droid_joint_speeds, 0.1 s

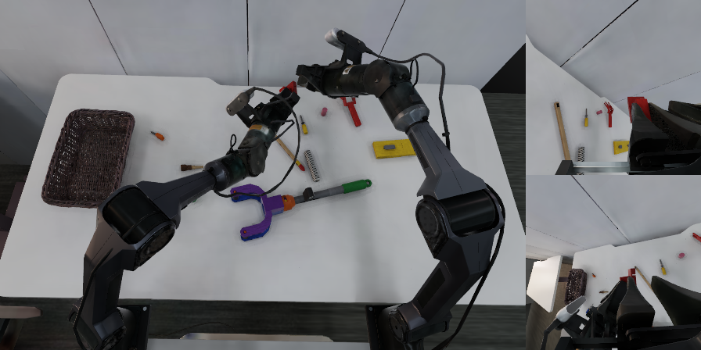R joints 14 110 -102 23 46 9, 503 -113 285, 53 48 -70, 6 -85 -53, 32. L joints -43 121 -82 -41 -30 -27, 493 -56 246, 90 -39 -20, -3 -53 85, 17. Camera -9 15 903, 41 -3 -91, -1 -100 3

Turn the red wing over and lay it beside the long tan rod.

[0.06, 0.17, -0.14, -0.04, -0.06, 0.07, 0.68, 0.00, 0.00, 0.00, 0.00, 0.00, 0.00, 1.00]
